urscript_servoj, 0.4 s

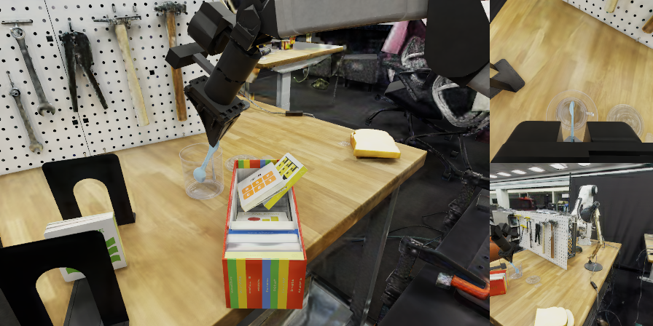R joints 19 152 143 -45 0 0, 578 201 127, 56 19 -81, 33 -94 0, 2. Camera 117 524 383, 66 -58 -48, -67 -74 -3
servoj([0.3341, 2.6497, 2.5045, -0.7940, 0.0000, -0.0014])
rq_move(247)

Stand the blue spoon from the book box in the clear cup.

servoj([0.3341, 2.6606, 2.5045, -0.7923, 0.0000, -0.0014])
rq_move(255)
